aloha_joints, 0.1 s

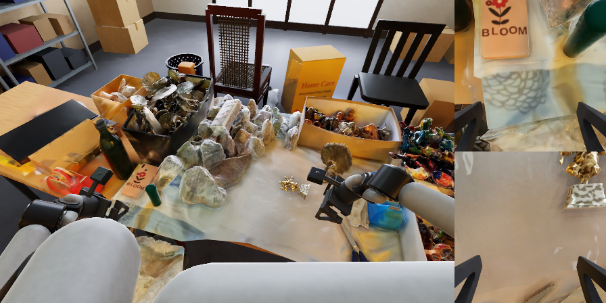R joints 2 61 -21 -123 2 48 -42, 429 -230 82, 19 28 -94, 85 -52 1, 89. L joints 29 52 27 -114 18 39 -42, 433 417 87, 54 -23 -81, -39 -92 0, 89. Torso joints 720. Base. Camera 65 61 695, 70 1 -72, 0 -100 -1
[0.504, 0.899, 0.472, -1.992, 0.314, 0.685, -0.725, 0.99, 0.040, 1.068, -0.358, -2.155, 0.038, 0.839, -0.741, 0.99, 0.720, 0.000, 0.000, 0.000]

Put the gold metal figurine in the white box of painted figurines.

[0.504, 0.899, 0.471, -1.992, 0.314, 0.685, -0.725, 0.99, 0.040, 1.068, -0.358, -2.155, 0.037, 0.839, -0.741, 0.99, 0.720, 0.010, -0.003, 0.012]
